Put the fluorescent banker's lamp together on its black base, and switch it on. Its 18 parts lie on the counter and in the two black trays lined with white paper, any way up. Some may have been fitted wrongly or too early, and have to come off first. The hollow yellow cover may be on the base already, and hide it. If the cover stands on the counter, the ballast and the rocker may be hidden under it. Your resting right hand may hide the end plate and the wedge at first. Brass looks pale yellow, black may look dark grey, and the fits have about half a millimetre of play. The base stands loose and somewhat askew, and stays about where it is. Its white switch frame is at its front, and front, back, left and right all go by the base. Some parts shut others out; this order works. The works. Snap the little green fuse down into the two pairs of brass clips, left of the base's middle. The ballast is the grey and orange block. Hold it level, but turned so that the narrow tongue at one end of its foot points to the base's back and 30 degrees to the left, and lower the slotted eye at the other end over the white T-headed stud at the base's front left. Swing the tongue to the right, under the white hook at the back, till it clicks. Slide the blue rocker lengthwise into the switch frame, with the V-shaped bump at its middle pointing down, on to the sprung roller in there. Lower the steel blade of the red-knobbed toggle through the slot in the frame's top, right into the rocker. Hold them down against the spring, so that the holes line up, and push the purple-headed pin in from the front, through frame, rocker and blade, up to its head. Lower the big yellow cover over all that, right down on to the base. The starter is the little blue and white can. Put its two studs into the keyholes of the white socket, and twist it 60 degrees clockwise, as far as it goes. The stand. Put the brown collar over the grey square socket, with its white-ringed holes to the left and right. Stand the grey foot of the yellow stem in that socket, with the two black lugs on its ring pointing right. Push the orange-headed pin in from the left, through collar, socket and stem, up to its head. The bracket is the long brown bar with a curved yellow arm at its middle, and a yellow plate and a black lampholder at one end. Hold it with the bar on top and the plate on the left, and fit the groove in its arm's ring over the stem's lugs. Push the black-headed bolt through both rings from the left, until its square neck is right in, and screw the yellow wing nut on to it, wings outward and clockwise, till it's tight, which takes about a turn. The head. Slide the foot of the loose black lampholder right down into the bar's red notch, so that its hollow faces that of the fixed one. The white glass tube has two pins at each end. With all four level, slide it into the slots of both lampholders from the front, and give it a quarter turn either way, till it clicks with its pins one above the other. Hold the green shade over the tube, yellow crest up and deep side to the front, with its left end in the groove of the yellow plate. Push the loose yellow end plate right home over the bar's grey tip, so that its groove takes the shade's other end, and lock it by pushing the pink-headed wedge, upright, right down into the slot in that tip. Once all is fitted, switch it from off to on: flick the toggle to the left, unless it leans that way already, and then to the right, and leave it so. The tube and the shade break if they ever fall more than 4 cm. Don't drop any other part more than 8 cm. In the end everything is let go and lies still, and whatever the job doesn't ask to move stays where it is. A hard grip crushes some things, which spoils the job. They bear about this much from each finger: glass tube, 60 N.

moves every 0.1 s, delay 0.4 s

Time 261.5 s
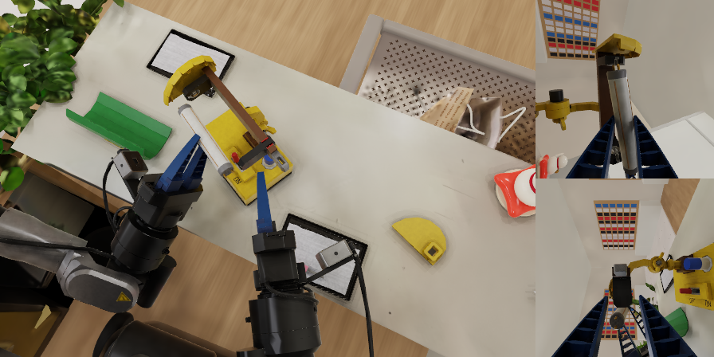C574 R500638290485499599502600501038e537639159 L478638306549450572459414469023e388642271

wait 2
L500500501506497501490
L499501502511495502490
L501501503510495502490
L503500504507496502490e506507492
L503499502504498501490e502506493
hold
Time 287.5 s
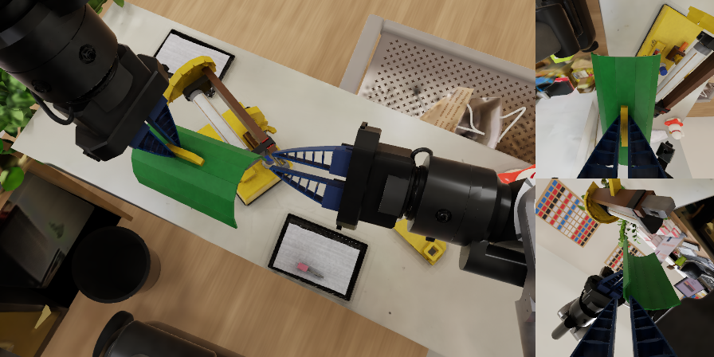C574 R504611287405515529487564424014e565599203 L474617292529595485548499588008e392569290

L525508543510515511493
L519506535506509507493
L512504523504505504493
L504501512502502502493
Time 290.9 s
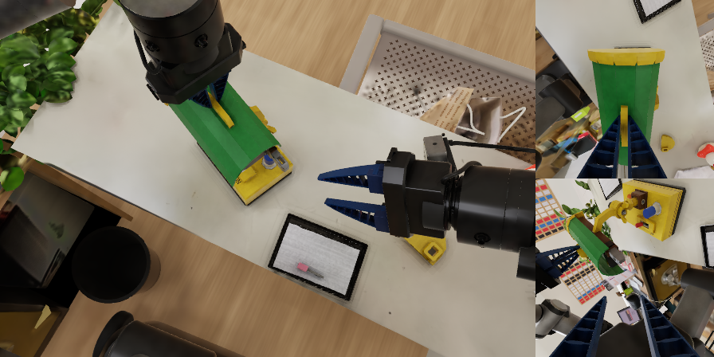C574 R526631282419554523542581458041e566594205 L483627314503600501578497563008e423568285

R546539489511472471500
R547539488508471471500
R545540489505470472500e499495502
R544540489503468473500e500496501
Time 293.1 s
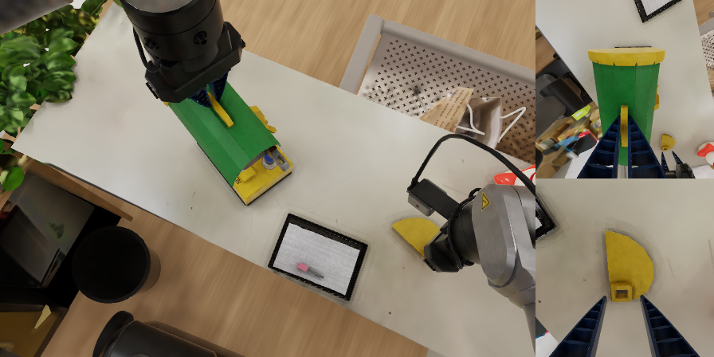C574 R578681270500600500572500569041e565592209 L483627314503600500578497563008e423567285

R500501500500500500460
R500501500500500500472
R500501499500500500473
R500501499500500500473
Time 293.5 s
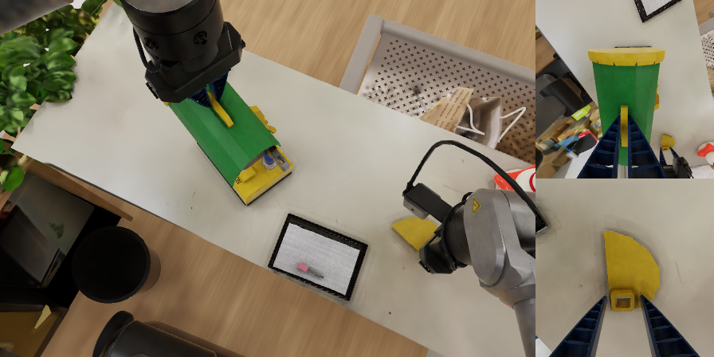C574 R578683270500600500572500569029e564594209 L483627314503600500578497563008e423567285

R500501499500500500473
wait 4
R499490500501499500490
R497480500
R487469506511493499490
R476464512520487498490
R465462511527481497490
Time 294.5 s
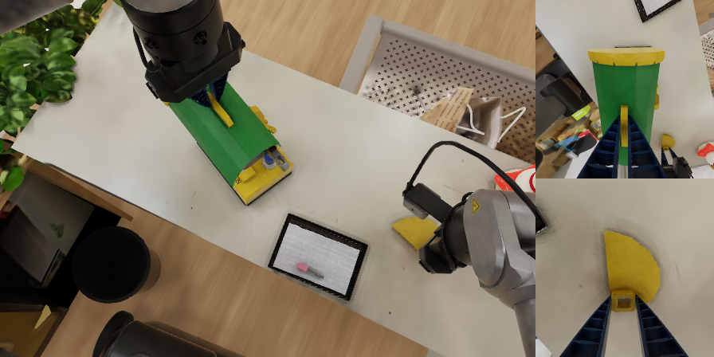C574 R578683269500600500572500570028e565592207 L483627314503600500578497563008e423567285

R457462513532477497490
R454464510533476497490
R454467509532477497490
R454470508532477496490
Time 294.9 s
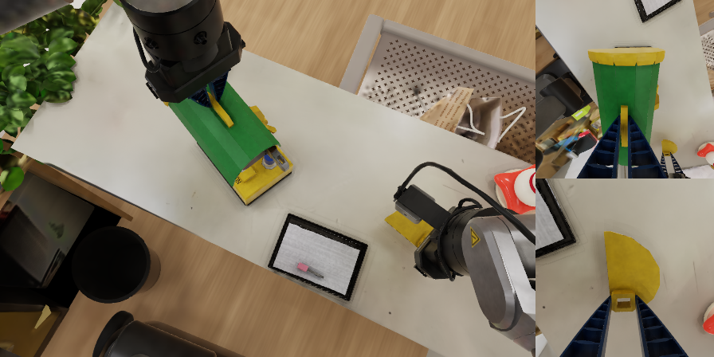C574 R568670274500597526559479578028e566583194 L483627314503600500578497563008e423567285

R454473508532477497490
R453476507531477498490
R455477509532478497490
R455478511532478498490
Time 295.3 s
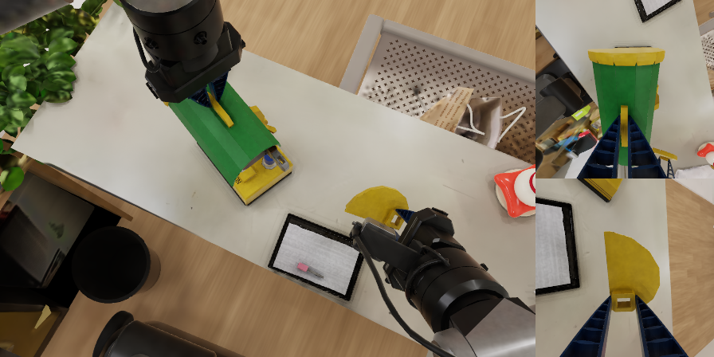C574 R549655281487572568530437572028e564572178 L483627314503600500578497563008e423567285

R454480511532477498490
R458484511529480498490
R462488510526482498490
R474493508519487499490
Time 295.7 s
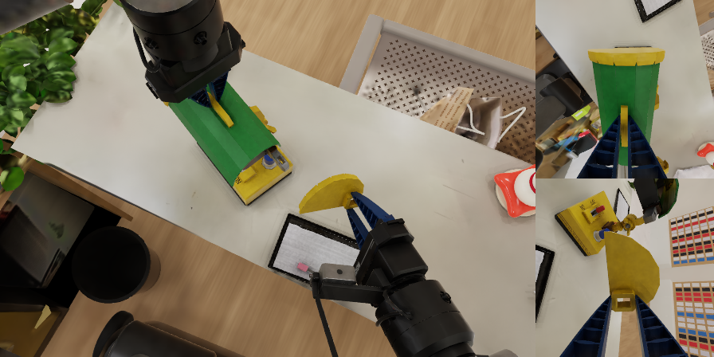C574 R529643285462535586506409540028e565575177 L483627314503600500578497563008e423567285

R484497506513491499490e501528511
R493498504506496499490e500515504
R499498503
R500498502
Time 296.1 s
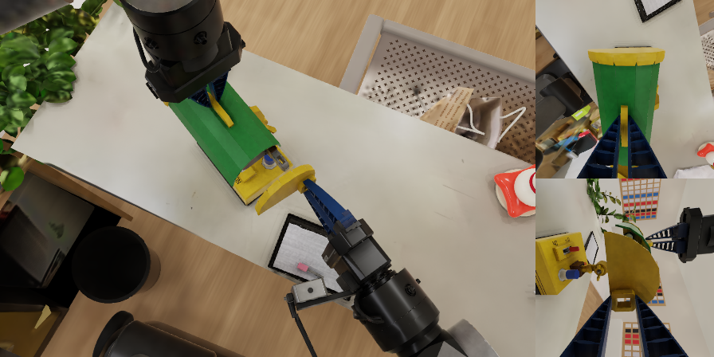C574 R514638288440505580499400505028e567588184 L483627314503600500578497563008e423567285

R500498501
R500498501
R500498501
R500498501
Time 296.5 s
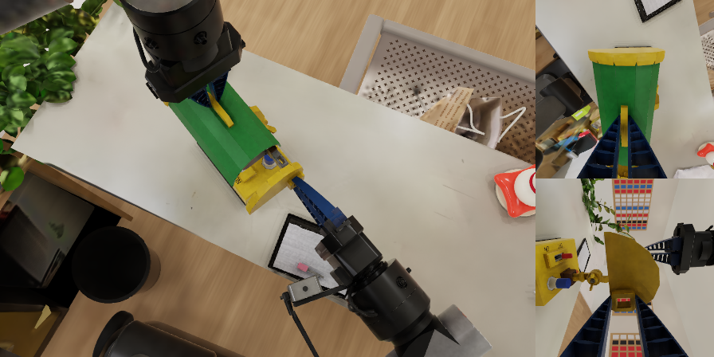C574 R512638289437501578498400500028e568593186 L483627314503600500578497563008e423567285

hold
hold
hold
R498500504
R497500508499500501490
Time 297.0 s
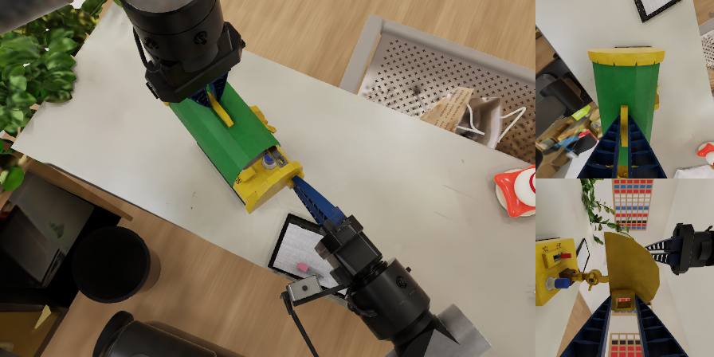C574 R512637289437501578498400500027e568593186 L483627314503600500578497563008e423567285

R497500506
R499499502
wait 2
R499500502
R497501504
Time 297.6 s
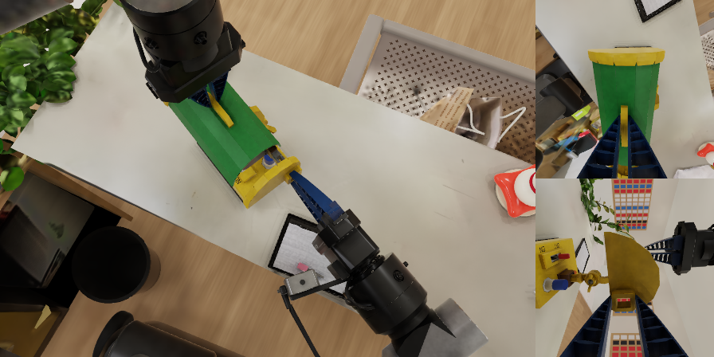C574 R511637291437501578499400500027e567594187 L483627314503600500578497563008e423567285

R496500505
R497500504
R497500504
R497500504
R498500503
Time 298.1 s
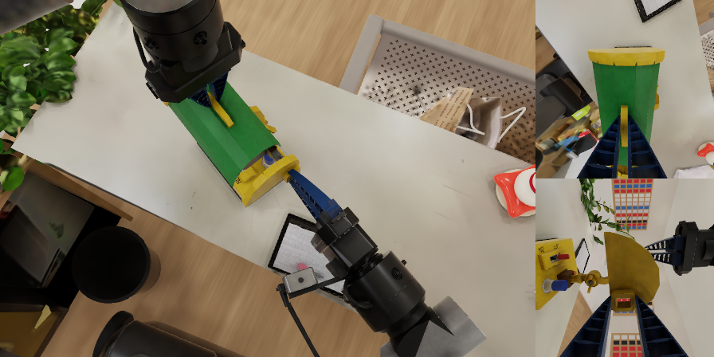C574 R511638292437501578499400501027e567594188 L483627314503600500578497563008e423567285

hold
hold
hold
R499501502
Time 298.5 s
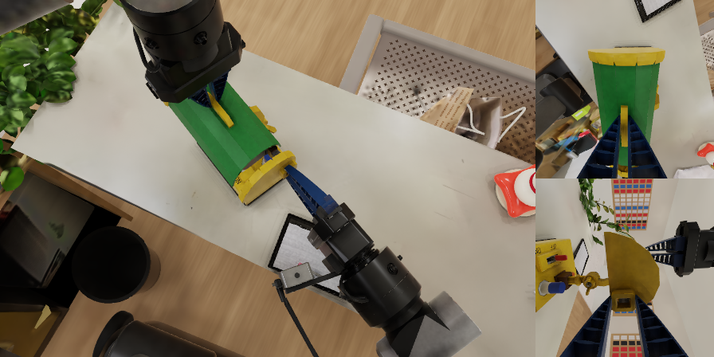C574 R510637293437501578499400500027e567595189 L483627314503600500578497563008e423567285

R498501504
R498501505
R498501505
R498501504
R498501504
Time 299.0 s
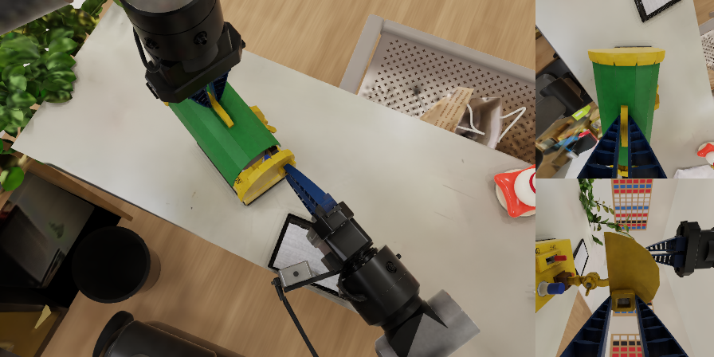C574 R509637294437501578499400500027e567596189 L483627314503600500578497563008e423567285

R499501503
hold
hold
hold
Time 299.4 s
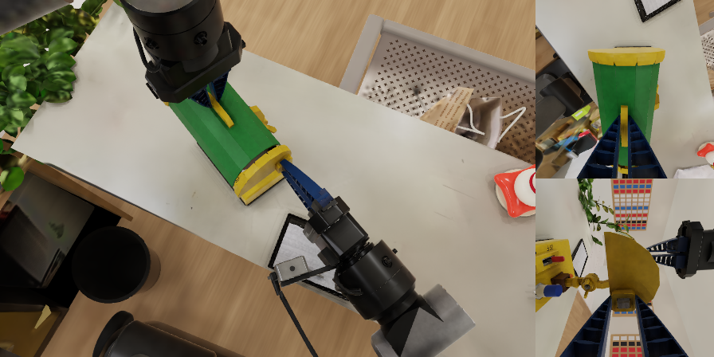C574 R508637295437501578499400500027e567597190 L483627314503600500578497563008e423567285

R500501502
R498500504
R497500505
R497500505
R497501504
R497501504
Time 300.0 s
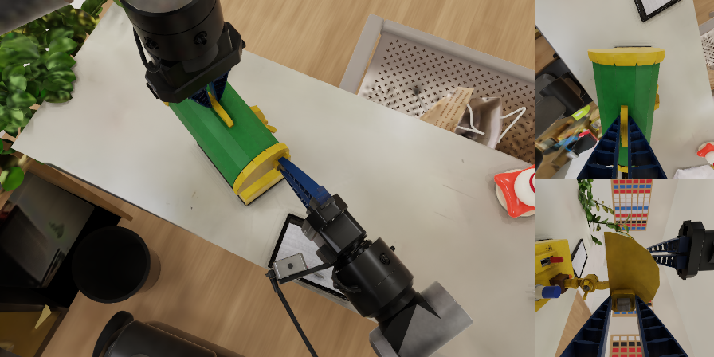C574 R507637296437501578499400500027e567597191 L483627314503600500578497563008e423567285

R499501503
R499500502
R499500500
R499500500
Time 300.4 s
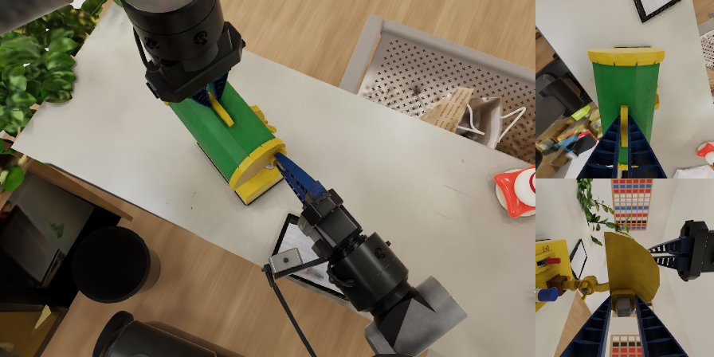C574 R506637298437501578499400500027e567598192 L483627314503600501578497563008e423567285

hold
R500500500500500500514 L501500499499500500514
R500500500500500500512 L501500499499500500512
R499500500500500500511 L501500500500500500509
L500499502
L500499502
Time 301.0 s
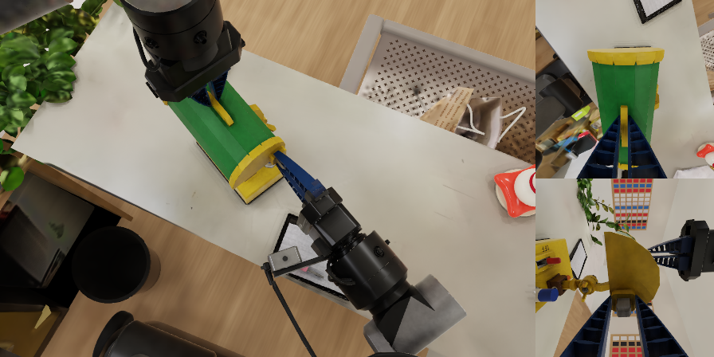C574 R506637298437501578499400500028e567598192 L483627314503600500578498563010e423567285

hold
hold
hold
hold
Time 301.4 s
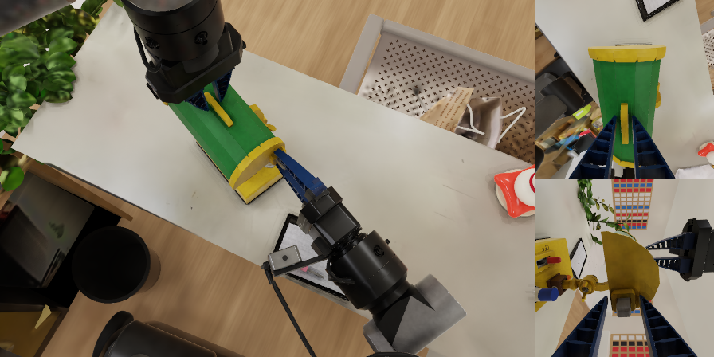C574 R506637298438501578499400500039e567598191 L483627314503600500578498563019e423567285

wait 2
R507500491
R514500483
R518506479495503500500
R516510478491505499500
R510518479481509498485
R507525481473514497485
R503526478468517497491 L499490500
R502529475465518497500 L499479500
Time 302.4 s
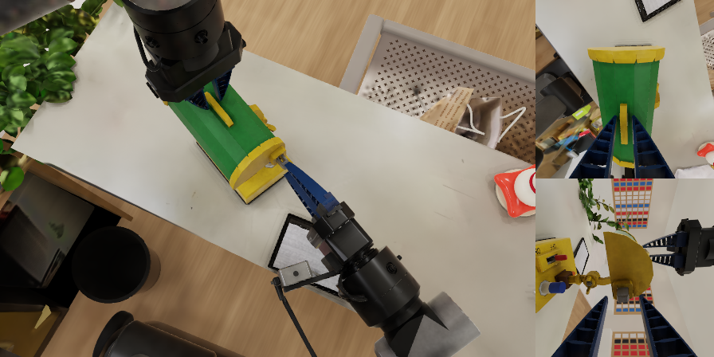C574 R511638291440505580499400505039e567592186 L483627314503600500578498563019e423567285

R502534471459520497500e496470500 L500475500
R499543463449523497500e498476513 L501478499
R496555451438527497500e500483529 L501488499
R493568438425530497500e501492549 L501496499
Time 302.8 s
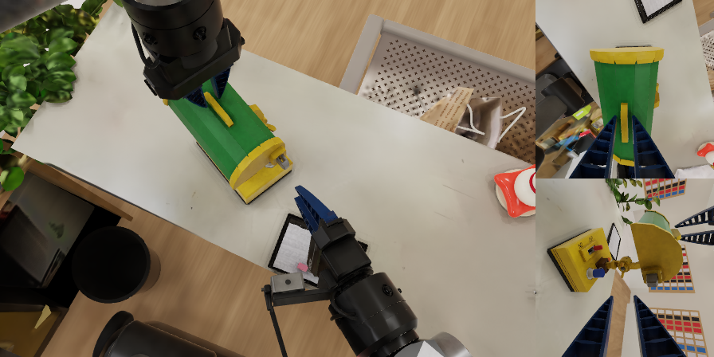C574 R515646286458533584499407537025e567582181 L482623314503600500578498563019e424566284

R488585421412532497500e499500571
R482600404399533497500e495509593
R477609391391531498500e490516607
R472613380386530499500e484523617
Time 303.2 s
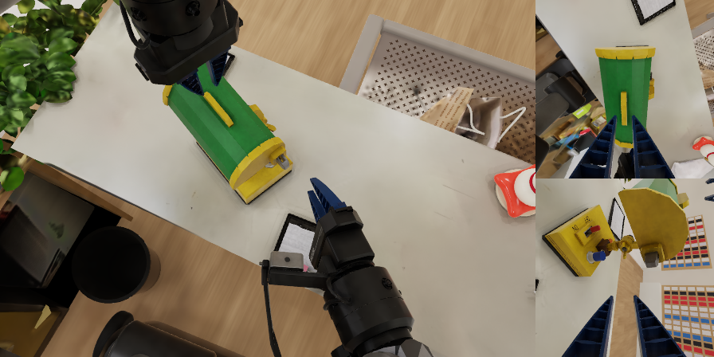C574 R522645291475541588510411544025e567579183 L483617314503600500578497563019e427564281

R467608376389525501500e481527615
R462599376395519502500e478529610
R456581383407512504500e478527596
R451559396423505506500e479522579
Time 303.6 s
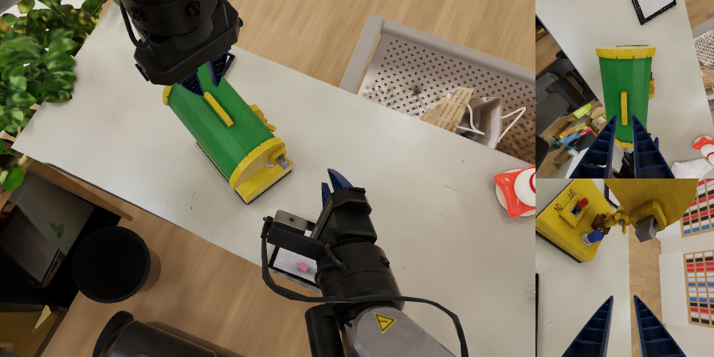C574 R527652293494560580528425559025e567579192 L483617314503600500578498563019e427564281

R453534418443500507500e482516559
R465512449466497506500e487509536
R487500487490498502500
hold
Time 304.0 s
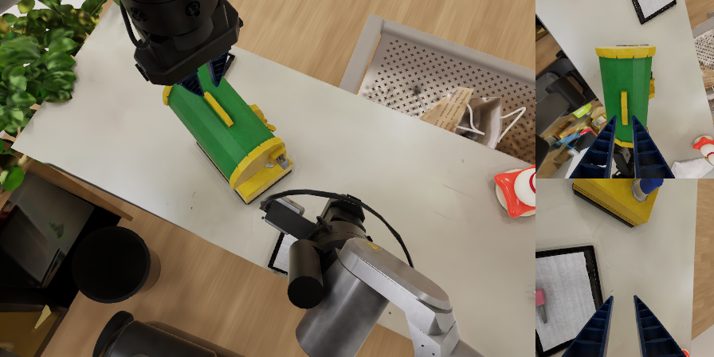C574 R527673275505595530544471585025e564583207 L483617314503600500578498563019e427564281

hold
hold
hold
hold
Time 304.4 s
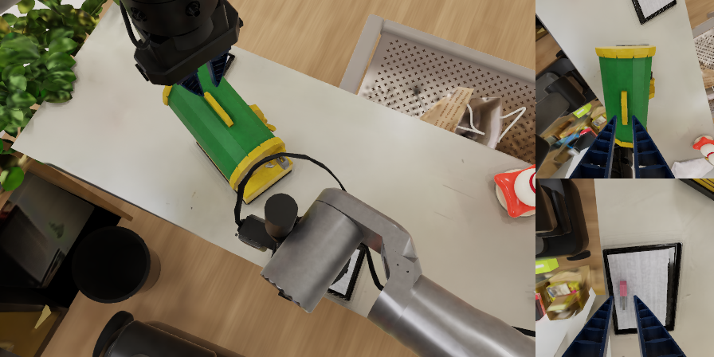C574 R518676262500600501542499591025e561586218 L483617314503600500578498563019e427564281

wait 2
R500510500
R500521500
R499523498
R499520497499501500500
R500511499
R500505499
R500501500500500500475
